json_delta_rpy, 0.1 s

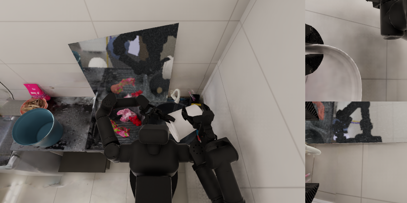R 266 -229 470, 95 14 -27, 14 -99 0, 105. L 259 -139 232, -47 -87 15, -12 -10 -99, 16. Camera -173 4 1275, 50 1 -87, 0 -100 0

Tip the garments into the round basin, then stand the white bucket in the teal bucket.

{"left": {"position": {"x": -2.3, "y": 4.5, "z": -5.6}, "rotation": {"roll": -2.2, "pitch": -3.1, "yaw": -1.3}, "grip": 0.00}}
